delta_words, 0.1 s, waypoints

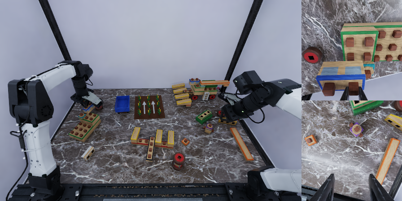R 331 460 420, -11 91 39, 96 0 27, 43. L -377 520 575, -15 99 5, -35 -1 -94, 13. Camera 660, -1 65 76, 100 1 0

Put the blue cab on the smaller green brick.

R up 1 tipaway 0 open 1 L right 4 up 2 away 1 tipaway 0 close 13
